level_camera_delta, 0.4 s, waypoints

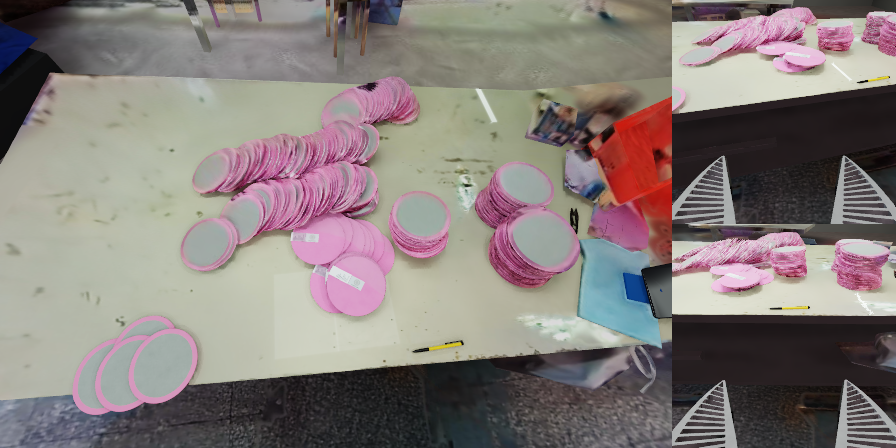R 300 649 -348, -7 60 80, 100 0 9, 119. L -91 649 -325, 12 60 79, 99 0 -15, 119. Base. Camera 777, 2 89 45, 100 -2 0

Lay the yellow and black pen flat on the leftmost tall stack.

R500500500499500500500 L499500500500500500499 B519500506
